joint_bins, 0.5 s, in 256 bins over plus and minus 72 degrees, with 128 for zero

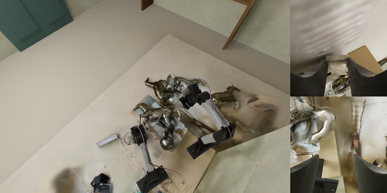R joints -7 81 83 -66 -5 -19, 297 -261 206, 43 3 -90, 22 -97 7, 60. L joints -11 157 65 33 5 -113, 431 99 -230, 48 -18 -86, 87 22 44, 33. Camera 17 285 1257, 42 -25 -87, -51 -86 0

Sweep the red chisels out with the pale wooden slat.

128 128 128 128 128 128 177 133 132 140 111 139 152 0
